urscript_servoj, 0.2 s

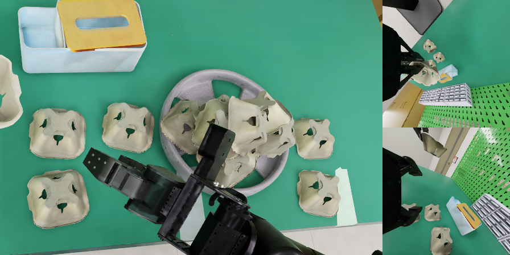R joints -18 -36 60 -124 -92 -2 -41, 406 68 197, 67 62 -41, 15 -65 -74, 84. L joints 16 60 23 -137 167 -1 74, 398 271 325, 50 -40 -77, 67 -39 64, 12. Camera 149 203 887, 39 -35 -85, -13 -93 33
servoj([-0.3169, -0.6293, 1.0422, -2.1667, -1.6006, -0.0364, -0.7178]) # right
rq_move(48) # right
servoj([0.2864, 1.0510, 0.4081, -2.3848, 2.9124, -0.0126, 1.2999]) # left
rq_move(226) # left

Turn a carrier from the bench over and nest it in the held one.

servoj([-0.3947, -0.4942, 1.1894, -2.0925, -1.3445, 0.0629, -1.0133]) # right
rq_move(47) # right
servoj([0.2877, 1.0506, 0.4083, -2.3855, 2.9123, -0.0139, 1.2993]) # left
rq_move(255) # left
